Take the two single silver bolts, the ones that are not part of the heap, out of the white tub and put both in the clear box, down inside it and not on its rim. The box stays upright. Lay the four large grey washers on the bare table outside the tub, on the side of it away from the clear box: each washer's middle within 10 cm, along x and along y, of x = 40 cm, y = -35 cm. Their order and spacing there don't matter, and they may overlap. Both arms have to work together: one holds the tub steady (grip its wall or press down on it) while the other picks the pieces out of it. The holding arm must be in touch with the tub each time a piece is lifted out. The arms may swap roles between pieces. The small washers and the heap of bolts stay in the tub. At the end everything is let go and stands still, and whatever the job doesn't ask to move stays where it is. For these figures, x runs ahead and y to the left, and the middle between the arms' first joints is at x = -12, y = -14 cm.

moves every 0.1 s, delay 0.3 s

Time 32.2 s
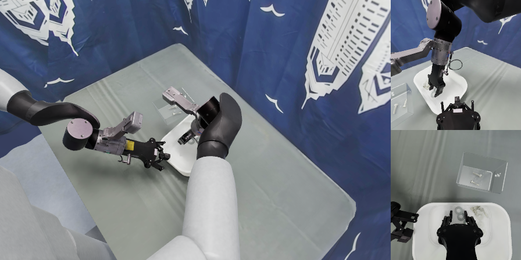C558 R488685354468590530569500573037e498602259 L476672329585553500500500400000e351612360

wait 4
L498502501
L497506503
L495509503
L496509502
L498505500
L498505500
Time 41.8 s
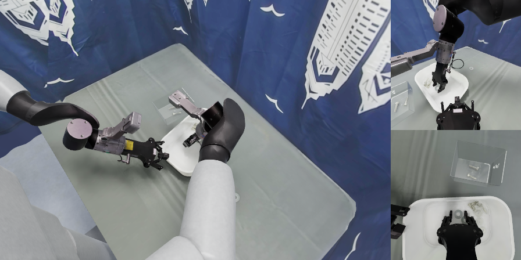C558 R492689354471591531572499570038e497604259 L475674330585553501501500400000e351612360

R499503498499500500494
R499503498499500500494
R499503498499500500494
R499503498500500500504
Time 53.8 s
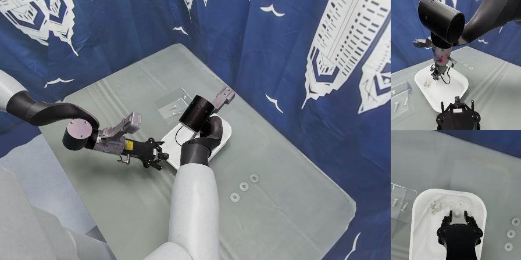C558 R510689353520595526580500440037e492613258 L475674330585553501501500400000e351612360

R500500500
R500500500
hold
hold
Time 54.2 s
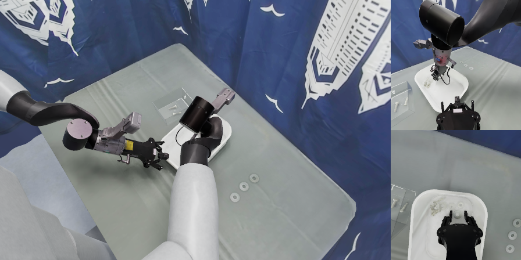C558 R510690353520594527580500440037e492613258 L475674330585553501501500400000e351612360

R498501501501500500483
R498501501501500500483
R498501500500500500488
R500501499500500500494
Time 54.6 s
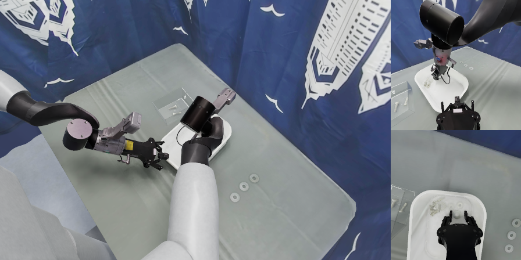C558 R510690353520594526580500440033e492612258 L475674330585553501501500400000e351612360

R500501499500500500495
R500501499500500500495
R500486500500500500504
R499471500
R501449502
R503435501501499500500
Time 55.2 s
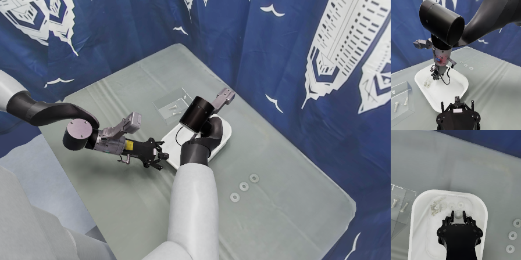C558 R510690353520594526580500440027e493612258 L475674330585553501501500400000e351612360

R518442485
R531455469502498499500e536481465 L499500500
R544478454e539483452
R548490450500499498500
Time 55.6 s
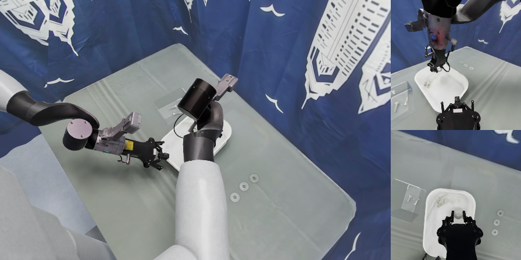C558 R510671351519595525580500441027e498609254 L475674330585553501501500400000e351612360

R545498446500498500500
R543499446
R545500446500499499500e517485448
R544502447e513482451
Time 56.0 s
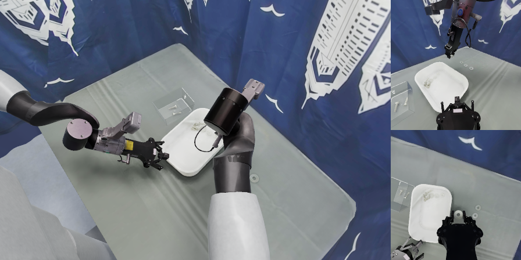C558 R526664333519595527582500443027e510604237 L475674330585553501501500400000e351612360

R539520455
R530540465500499500500
R511553481
R504553490
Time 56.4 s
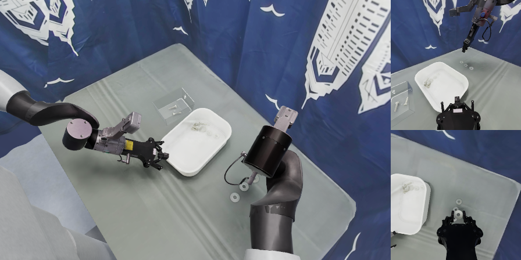C558 R543665313519594527583500444027e515601218 L475674330585553501501500400000e351612360

R497541500e498505508
R496532500e499501508 L500501500
R500515501500499499514
R500506502500499499511
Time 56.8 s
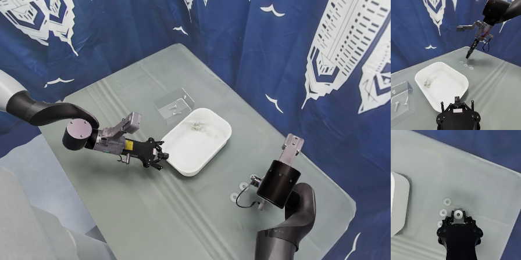C558 R548684306518595527584500445027e514605214 L475674330585553501501500400000e351612360

R500501503500500500508
R499500503
R499499502 L500500500
R499499502
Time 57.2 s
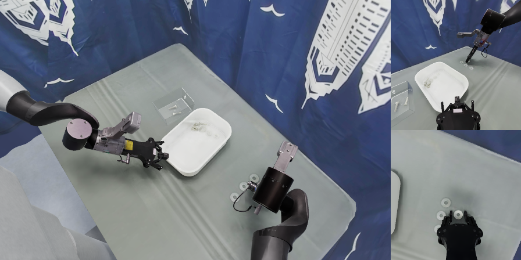C558 R548691305518595527584500445037e514605215 L475674330585553501501500400000e351612360

R499499502
R499499502
R499499502
R499499502
L500499500
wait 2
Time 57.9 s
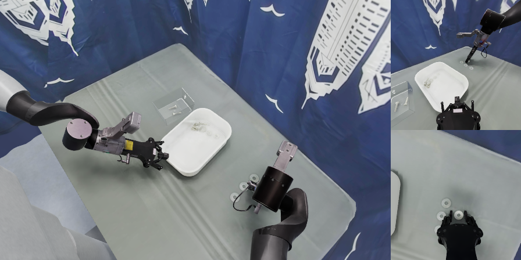C558 R548691306518595527584500445037e514605216 L475674330585553501501500400000e350612360

hold
R499478498 L499487501500500501540
R497457496 L496473503500499503540
R497445491 L497465508500496507532
R493446486 L497466510500494510513
R494457486 L500470509501495509500
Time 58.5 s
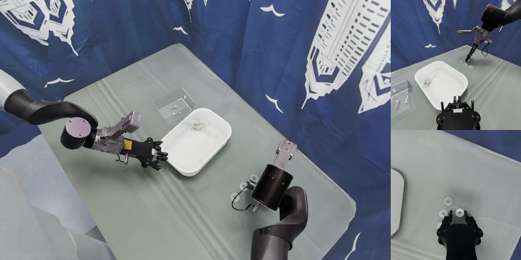C558 R546686305517595526584500446037e514604214 L473673330583556500501499400017e350610361

R496467490e505478484 L501476508501496507500
R498483494e504484492 L504484505501498502500
R502494496 L505490502
R501501498 L503495500
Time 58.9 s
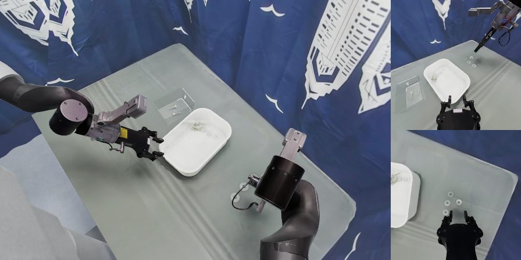C558 R543667301517595527584501446037e516597207 L470663333572569506509499400039e351607363

R501501498 L503495500
R501501498 L503496501
R501501498 L503496501
L503497501
L502498500
hold
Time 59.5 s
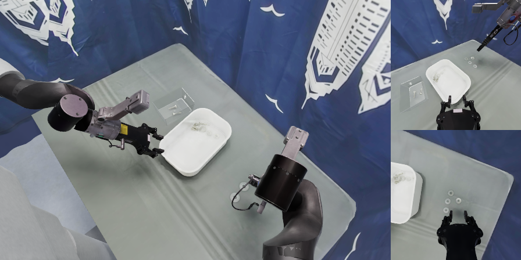C558 R543664300518595527584500446037e517594205 L471661334572569507510500400039e352607363

hold
hold
hold
hold
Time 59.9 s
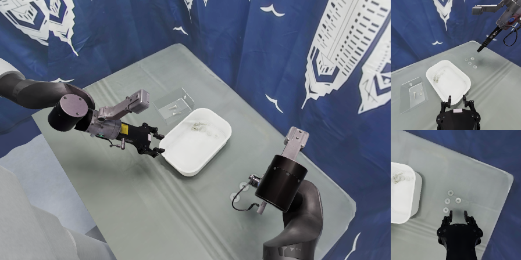C558 R543664300518595527584500446037e517594205 L471660334572569507510500400039e352607363

hold
hold
hold
hold
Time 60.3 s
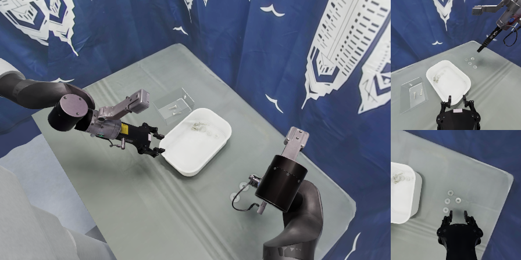C558 R543664300518595527584500445037e517594205 L471660334572569507510500400039e352607363

hold
hold
hold
hold
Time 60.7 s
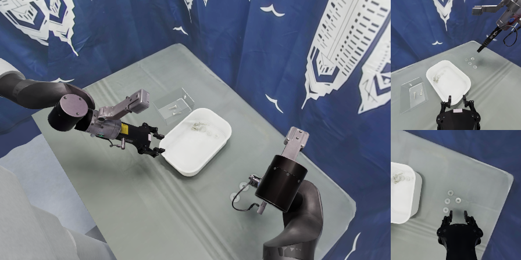C558 R543664300518595527584500445037e517594205 L471660334572569507510500400039e352607363

done
